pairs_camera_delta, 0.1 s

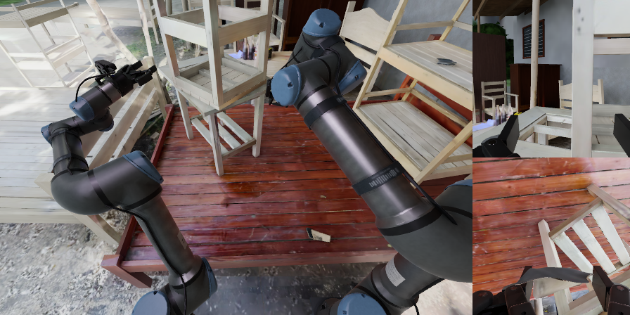R 158 -203 751, -15 36 92, -99 -12 -11, 59. L -354 -375 816, 57 -71 42, 81 40 -43, 88. Camera 952, -3 -69 -73

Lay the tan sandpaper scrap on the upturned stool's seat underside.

R: position x=-11 y=-59 z=-36 rotation rx=+10.6 ry=-14.4 rz=-10.1 grip=-39 | L: position x=+0 y=+0 z=+0 rotation rx=-0.1 ry=+0.1 rz=+0.0
